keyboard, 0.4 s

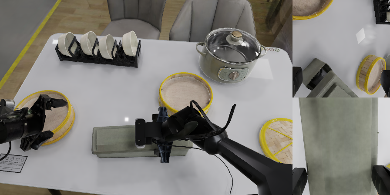R 35 626 294, -26 93 25, -4 -27 96, 72. L -264 528 307, 33 73 60, 44 -68 58, 89. Camera 734, 0 81 59, 100 0 0

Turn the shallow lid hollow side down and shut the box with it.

R> d1 f2 x41 L> d1
